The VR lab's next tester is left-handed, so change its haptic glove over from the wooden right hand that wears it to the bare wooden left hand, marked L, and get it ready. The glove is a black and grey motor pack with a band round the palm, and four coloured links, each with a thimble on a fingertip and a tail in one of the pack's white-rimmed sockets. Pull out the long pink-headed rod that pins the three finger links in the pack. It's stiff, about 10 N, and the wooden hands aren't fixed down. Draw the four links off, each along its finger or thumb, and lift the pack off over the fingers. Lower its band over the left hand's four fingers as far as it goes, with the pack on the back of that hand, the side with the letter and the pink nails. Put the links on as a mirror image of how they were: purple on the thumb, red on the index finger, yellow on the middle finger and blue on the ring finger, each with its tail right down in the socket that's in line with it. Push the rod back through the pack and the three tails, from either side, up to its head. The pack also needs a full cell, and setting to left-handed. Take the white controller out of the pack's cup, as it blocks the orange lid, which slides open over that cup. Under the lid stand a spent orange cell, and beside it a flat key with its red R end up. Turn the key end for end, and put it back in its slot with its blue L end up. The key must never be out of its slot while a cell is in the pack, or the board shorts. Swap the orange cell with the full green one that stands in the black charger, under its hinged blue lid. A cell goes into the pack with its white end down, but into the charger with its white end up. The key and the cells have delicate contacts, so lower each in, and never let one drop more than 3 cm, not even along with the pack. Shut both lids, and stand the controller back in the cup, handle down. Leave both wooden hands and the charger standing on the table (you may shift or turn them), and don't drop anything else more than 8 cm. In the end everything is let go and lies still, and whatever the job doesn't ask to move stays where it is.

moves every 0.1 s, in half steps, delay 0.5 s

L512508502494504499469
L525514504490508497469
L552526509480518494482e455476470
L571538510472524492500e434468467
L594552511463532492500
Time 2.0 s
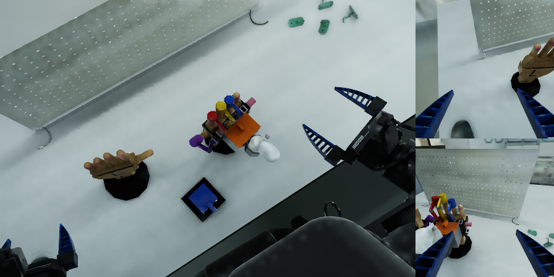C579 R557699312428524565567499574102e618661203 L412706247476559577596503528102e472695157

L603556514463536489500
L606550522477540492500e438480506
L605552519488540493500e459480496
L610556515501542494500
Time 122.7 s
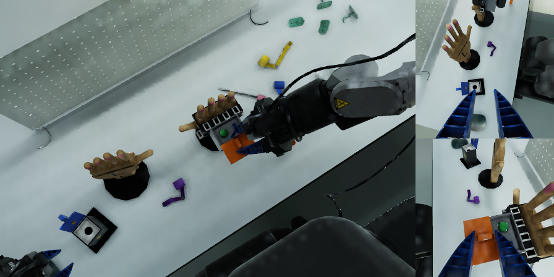C579 R515719296432571479467496594031e616630299 L434685237539582542573500431029e425629145

R473494538
R481496528
R485496519
R490496511
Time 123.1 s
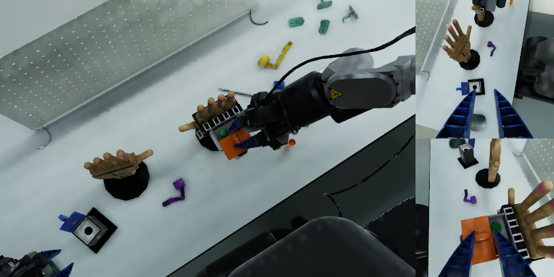C579 R513719301433571478467497594031e614632301 L434685237539582542573500431029e425629145

R493496505
R494498503
R494498503
R494496503
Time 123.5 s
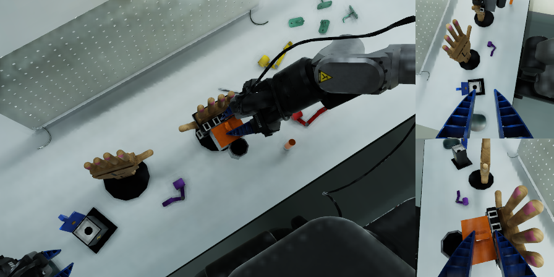C579 R509719307433571478467497594031e611635303 L434685237539582542573500431029e425629145

R495496504
R495496504
R496498503
R496498503
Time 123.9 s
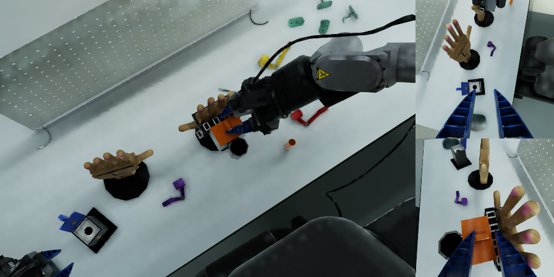C579 R509719307433571478467497594032e611635303 L434685237539582542573500431029e425629145

R496498503
R496498503
R496498503
R496498503
R496498503
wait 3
R500494500
R502488496
R515480492
R526474489
R559490486503500495500
R584504483505502491500
R605536481506504480500
R614560481507502474500
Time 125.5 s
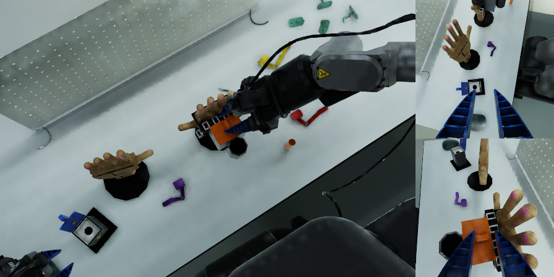C579 R509716307432570479467496594032e612633302 L434685237539582542573500431029e425629145

R612580480506502467500
R607590482507504461500
R589584481504504462500
R579578483503506463500
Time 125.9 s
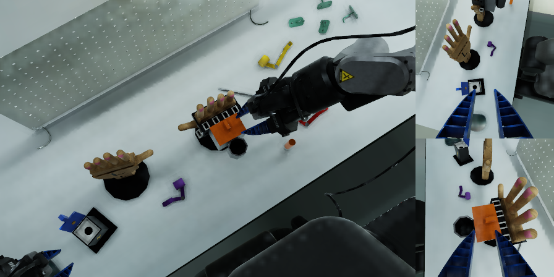C579 R523717306436575483468493594032e618626298 L434685237539582542573500431029e425629145

R555558486501504473500
R537540486498502483500
R519520494500502491500
R508508493e505510496
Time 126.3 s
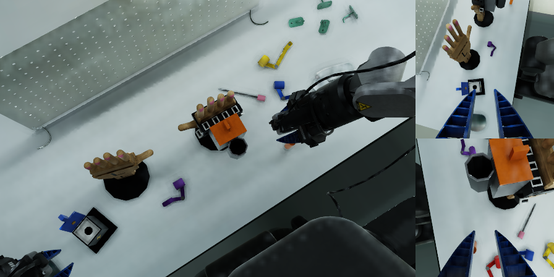C579 R545734304457590490469496595032e620624295 L434685237539582542573500431029e425629145

R505502491e505508494
R505502491
R505502491
R505502494
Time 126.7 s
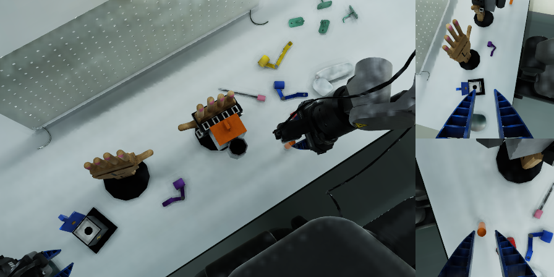C579 R553743304470595493472498596032e619628297 L434685237539582542573500431029e425629145

R505502494
R505502494
R505502494
R505502494
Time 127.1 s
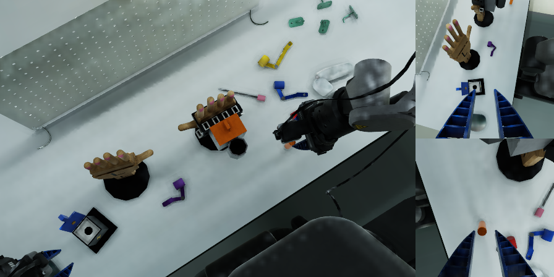C579 R552743303470595493472498596032e620629296 L434685237539582542573500431029e425629145

R505502494
R505502496
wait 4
R500506500
R500512500
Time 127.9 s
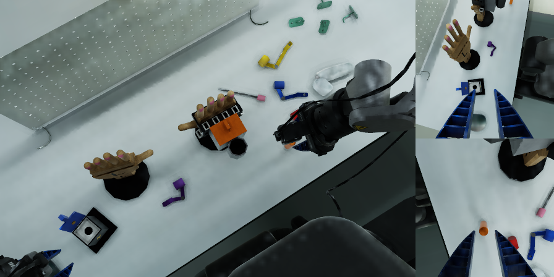C579 R553743302470595492472499596032e620629296 L434685237539582542573500431029e425629145

R498524499
R498532499
R498532499
R498528499
R498518499
R498512499
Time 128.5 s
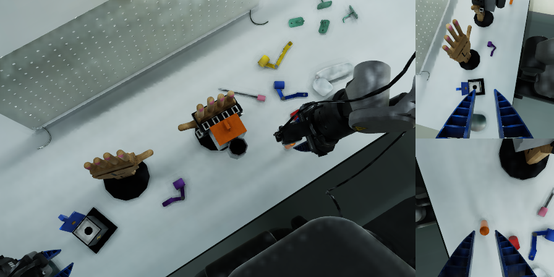C579 R553745303471595493472499596032e619630297 L434685237539582542573500431029e425629145

R497506501
R496502498
R498500499
R496500498
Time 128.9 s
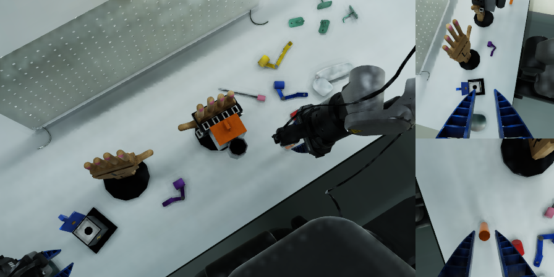C579 R554750302471595492472499596032e619634297 L434685237539582542573500431029e425629145

hold
hold
R498500499499500502492
R498500499499500502492
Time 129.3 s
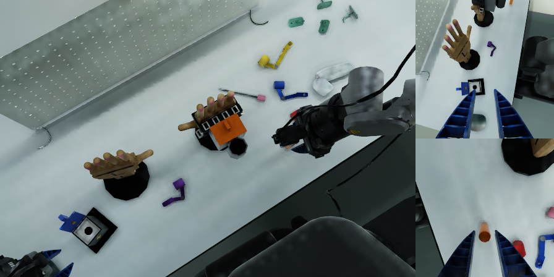C579 R554751302471595492472499596032e618635297 L434685237539582542573500431029e425629145

R499502502500500500484
R499502502500500500484
R499500502500500500487
R499500502500500500488
R499500502500500500492
R499500502500500500492
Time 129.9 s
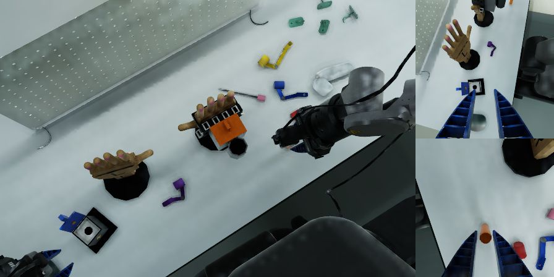C579 R553751302470595492472499596020e618635297 L434685237539582542573500431029e425629145

R499500502500500500492
hold
hold
hold
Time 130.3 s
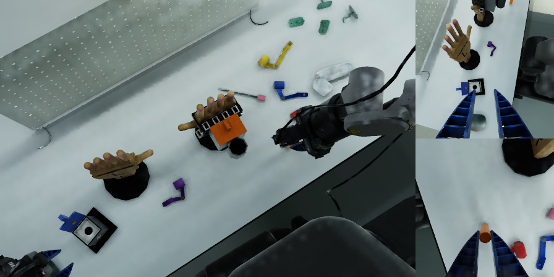C579 R553751302470595492472499596018e618635297 L434685237539582542573500431029e425629145

R498492499 L513498505504502493500
R496484498 L528498508507506486500
R481466488494498511490 L554498517514510473500
R468452479490496519490 L573498525521514461500
R448440466484494530490 L592500531528518451500
R431434450478494538490 L604504534532518447500
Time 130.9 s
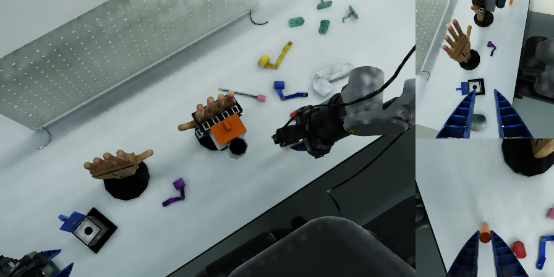C579 R553751302470595492472499596018e619634297 L435685237541581542572499430029e424629145

R427436446475496543490 L608508535534514443500
R458462469483498527490 L563506522520508466500
R455460465481498531490 L567504524522508466500
R432436444469498549490 L589508533534508452500
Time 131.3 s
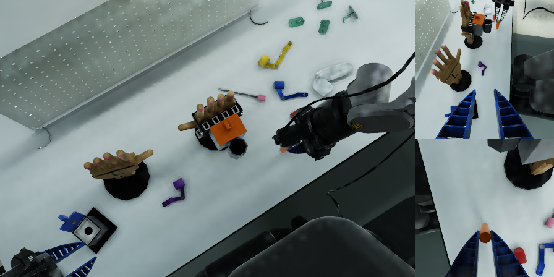C579 R546742297458589483468503595018e620631296 L450685242565560547562494422029e423634147

R425426436461500556490 L608514535536508440500
R433422442464502560490 L594512532532506444500
R436416446466504564490e514606448 L580512529528506451500
R446414449468506565490e507614436 L557508521518504466500
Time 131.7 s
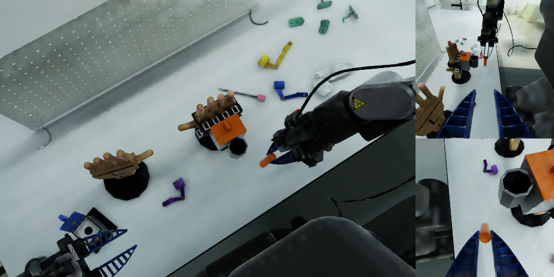C579 R534730287438571468462508592018e622634294 L466686247582529550554492416029e425652151

R449408455471508568490 L537504515512502477500
R457416462475508564490 L516500508506500489500
R461424463478508559490 L505498503
R471446473483506541490 L502498501
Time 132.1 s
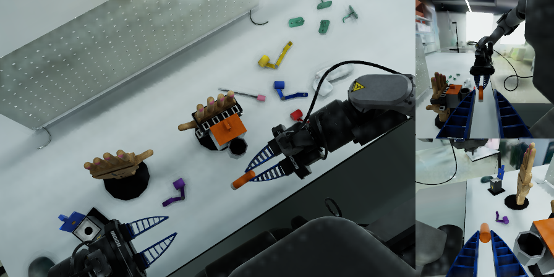C579 R519713274416527454456513589018e624649287 L486690253587483547547494412029e435677158

R482464484489504526490 L500498500
R492484494496502512490
R496496498
hold
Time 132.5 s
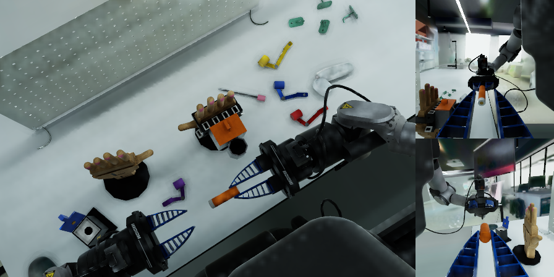C579 R510695265412478457455507589018e621668276 L491690255585473545545493411029e441686163

hold
hold
hold
hold
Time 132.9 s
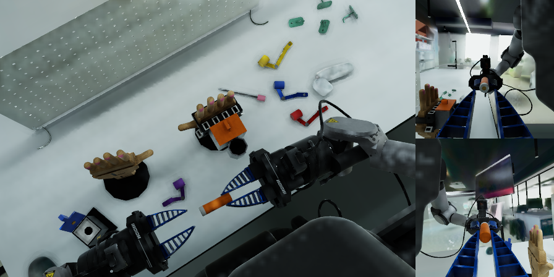C579 R507690263415466460455506589018e618676272 L491690255585473545545493411029e442686163

L507500504
L511502508501500498500
L521502511
L527502517503502499500
L530500516
L527500514
L519500510
L512498507
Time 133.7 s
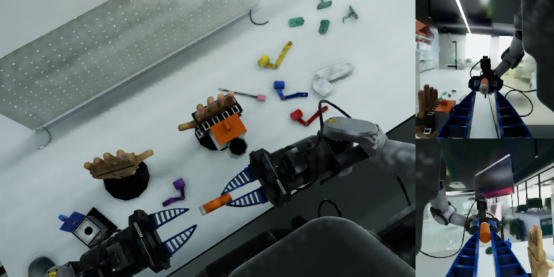C579 R507691264415466460456506589018e618676272 L493690256585472546546493411029e442687164

L507498504
L504500500
hold
hold
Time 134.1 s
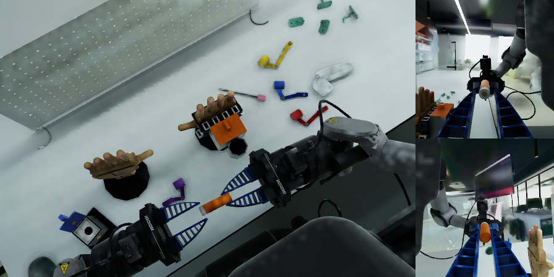C579 R507690263415466460456506589018e618676272 L497691259585472545545493411029e444689166

L502500501501500498492
L502500501501500498492
L502500501500500500484
L500500500500500500486
L501500498500500500488
L501500498500500500492
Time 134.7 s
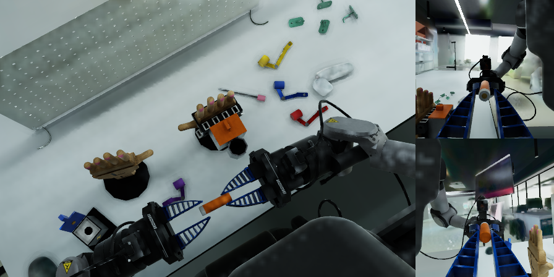C579 R507690263415466460456506589018e618676272 L498690259585471545545494411026e444689166

L500500500500500500492
L500500500500500500492
hold
hold
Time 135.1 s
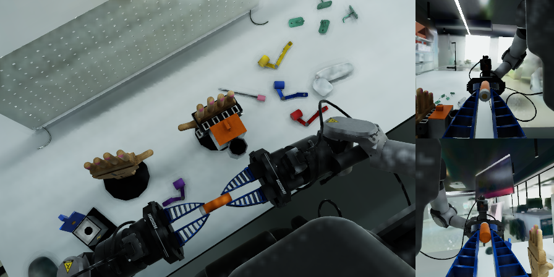C579 R507690263415466460455506589018e618676272 L498690259585471545545494411018e445689166

hold
R502500501500500500540
R502500501500500500540
R500500500500500500540
R501500498500500500521
R501500498500500500508
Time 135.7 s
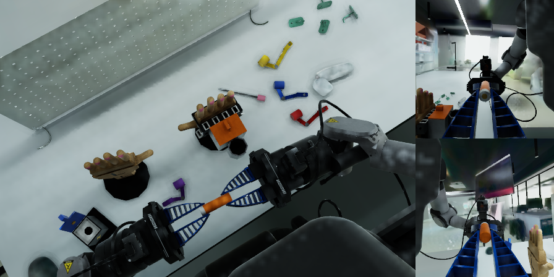C579 R507690263415466460455506589018e618676272 L498690259584471545545494411018e445689166

hold
hold
hold
hold
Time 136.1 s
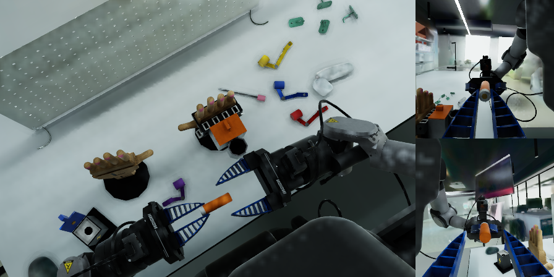C579 R507690263415466460455506589066e618676272 L498690259584471545545494411018e445689166

R505502503
R509502505
R525504518 L496502498496498503490
R538504527 L490506497495498504490
R546514549507500490500 L468518492484492514490
R549522566514500482500 L451528490471486521490
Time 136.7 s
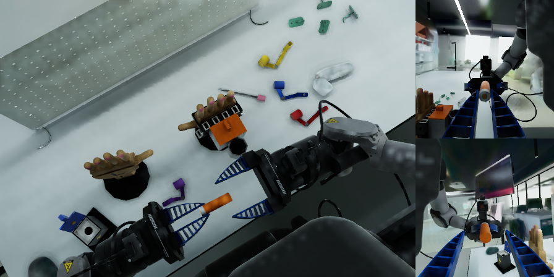C579 R507690263415466460455506589067e618675272 L498690259584471545545494411018e444689166

R540530591520500474500 L429542481458478532490
R529536604525498470500 L413550477452476540490
R523542611529498466500 L404550472449478545490
R522544613531498462500 L401548473448478547490
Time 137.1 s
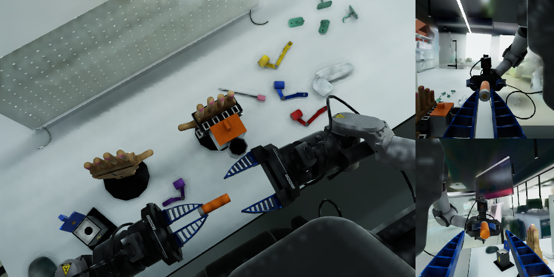C579 R514691268415468459455506589067e620672274 L495692259584478549548490413018e441684162

R524546614531498458500 L400546472448480547490
R524550612530498452500 L398546471447484549490
R514554607532498449500 L395546476449482550490e454344557
R506556600532496447500 L394544483450480548490e470384561
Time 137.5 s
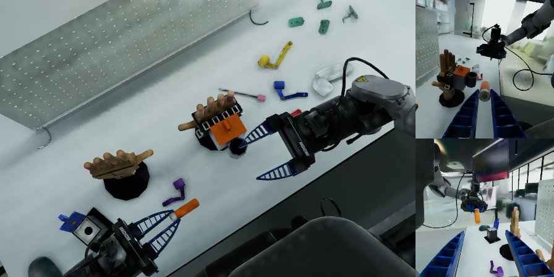C579 R521699287411493455455502589067e620662283 L478702255575519563566478428018e431664152

R487548584530496452500 L393544489454474544490
R474542570529498459500 L378546496453466546490e485516533
R470528543521496473500 L376550503458462546490
R470518523513496484500e471502516 L376552512463460544490e484592539
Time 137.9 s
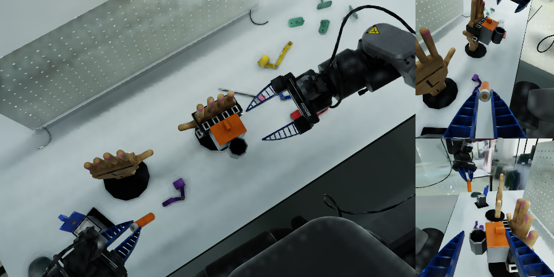C579 R526711309416533456453499588067e616653294 L456712250551565556584479450018e419636154

R483510511506498492500e486508506 L412544517477470531490e489582535
R491498504 L461532518491486513490
R498496504 L486524506497494505490
L495514504
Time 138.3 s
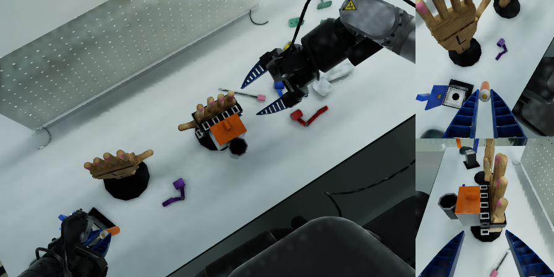C579 R523721323432564464451497587067e609647302 L438722246523590538595488471018e415630162

L499506502
hold
hold
hold
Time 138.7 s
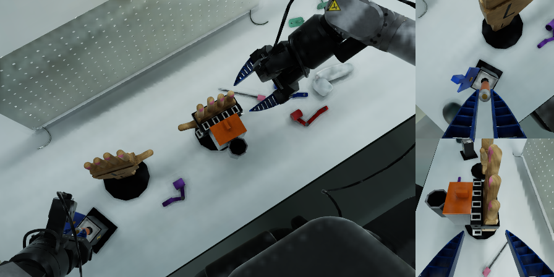C579 R520722324435567465450496587067e606648303 L426729248504596529599501486018e414642166

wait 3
L500504500500500500505
L501508498
L502508496
L502508496
L501508498501502498500
L501510498
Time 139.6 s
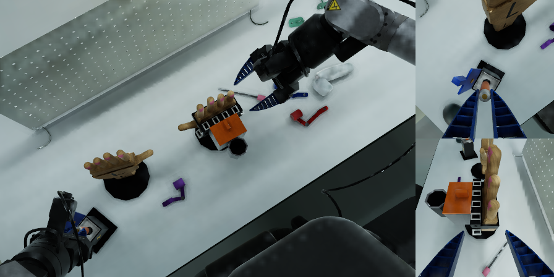C579 R521722324435567465450496587067e606647303 L426730248503595530599501486018e414643166

L500510496
L502506496
L501506498
L500508500
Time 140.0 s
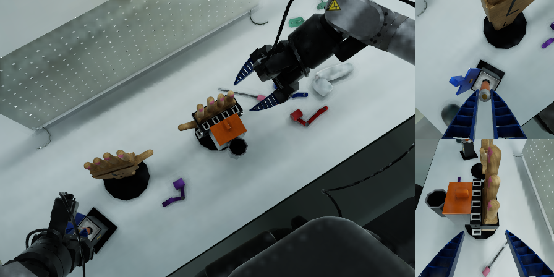C579 R521722324435567465450496587067e606647303 L426732248504595530599500485018e414644166

L500510500
L500510500
L500508500
L500506500
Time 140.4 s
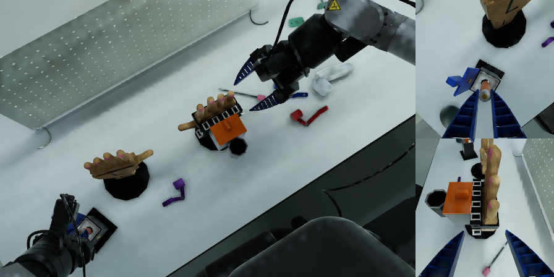C579 R521722324435567465450496587067e606647303 L426733247504595530599500485018e414644166

L501508498
L501510498
L501510498
L501508498
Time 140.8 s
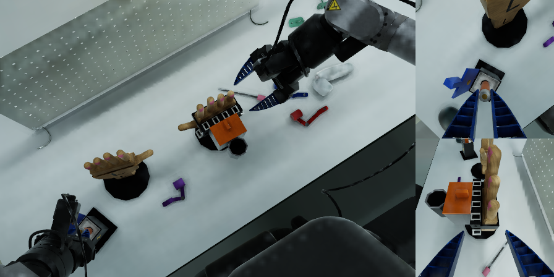C579 R521722324435567465450496587067e606647304 L426735247504595530599500485018e415646166

L501508498
L501508498
L501510498
L501510498
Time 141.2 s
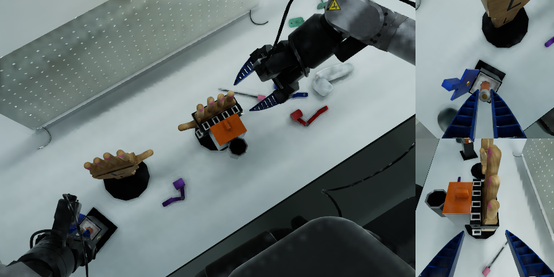C579 R521722324435567465450496587067e606647304 L426737248504595530599500485018e415647166

L501508498
L501508498
L501510498
L501510498
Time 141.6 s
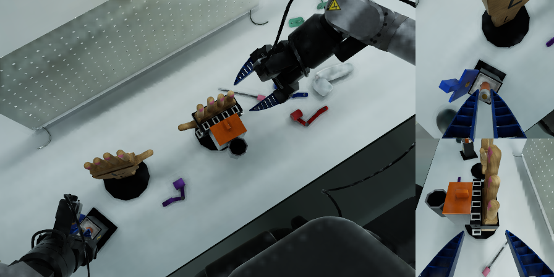C579 R521722324435567465450496587067e606647304 L426738247504595530599500485018e415648166

L501510498
L501508498
L501508498
L501508498
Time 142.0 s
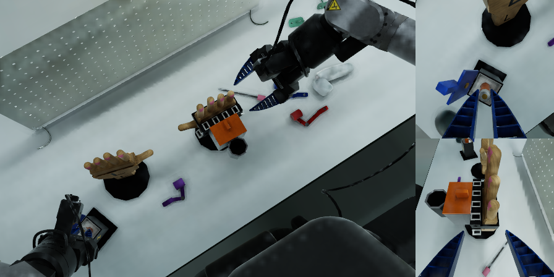C579 R521722324435567465450496587067e606647304 L426740247504595530599500485018e415649166

L501510498
L500510500
L500508500
L501506498
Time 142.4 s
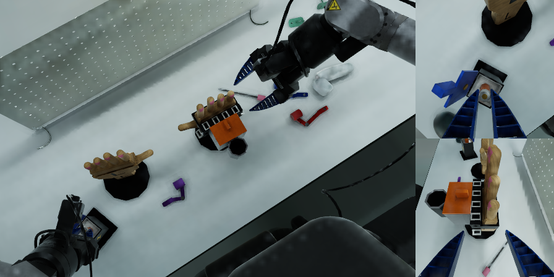C579 R521722324435567465450496587067e606647304 L426741247504595530599500485018e415650166

L498508499
L498510499
L501510498
L501508498
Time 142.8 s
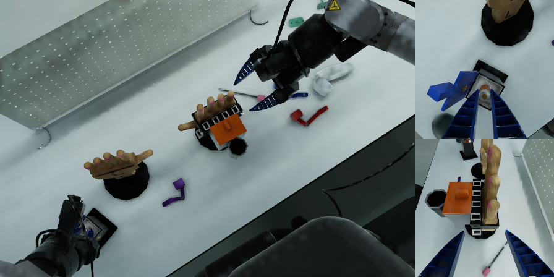C579 R521722324435567465450496587067e606647304 L426743247504595530599500485018e416651167

L501508498
L500508500
L500508500
L500504500
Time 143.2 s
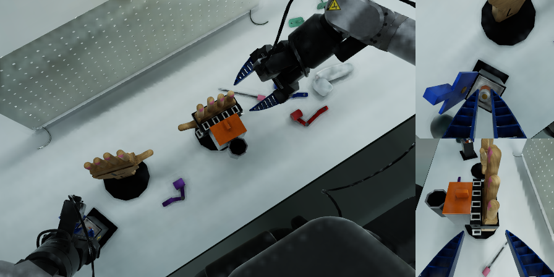C579 R521722324435567465450496587067e606647304 L426745247504595530599500485018e416652167

hold
hold
hold
L500500500502500501514
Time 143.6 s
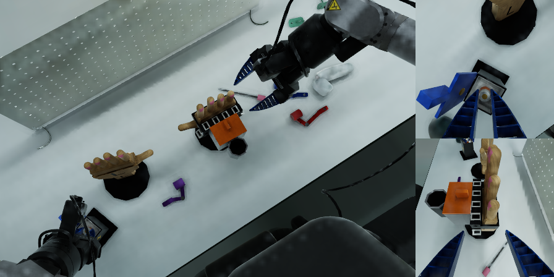C579 R521722324435567465450496587067e606647304 L426746247504595530599500485018e416653167

hold
L501490498500500500496
L501482498500500500491
L496466498500506500495
L496456495499514502500
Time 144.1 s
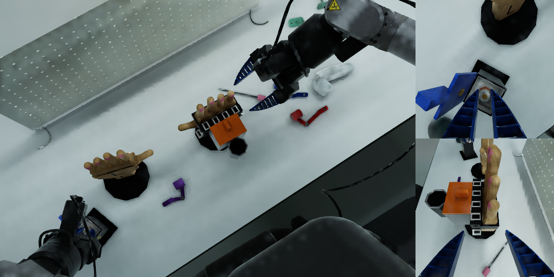C579 R521722324435567465450496587067e606647304 L426746247504595531599500485022e416653167

L485450494501532507500
L484448492500546509500
L477448488499556511500
L473450486500564513500
